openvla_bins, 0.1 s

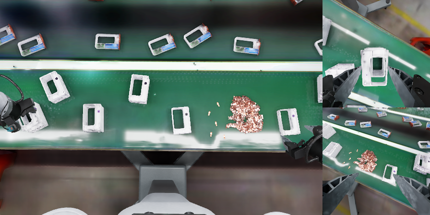R 414 77 819, -20 -35 92, 93 -35 7, 82. L -476 25 926, 0 18 98, -88 46 -8, 63. Camera 1000, 0 -18 -98

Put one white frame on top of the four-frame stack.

128 128 128 128 128 128 253 128 130 133 128 128 128 161
